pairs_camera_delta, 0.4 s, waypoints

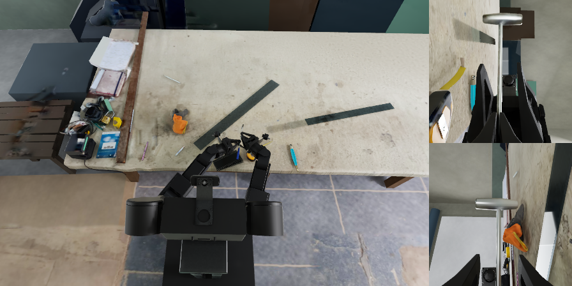R 154 -42 1359, -62 -66 43, 6 51 86, 31. L 131 -7 1340, 89 -36 28, 8 -47 -88, 3. Camera 1278, 0 -50 -87

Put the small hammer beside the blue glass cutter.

R: position x=-8 y=-2 z=+4 rotation rx=-0.1 ry=+0.6 rz=-1.0 grip=+1 | L: position x=+1 y=+0 z=-1 rotation rx=-0.3 ry=-0.3 rz=+0.2 grip=-3
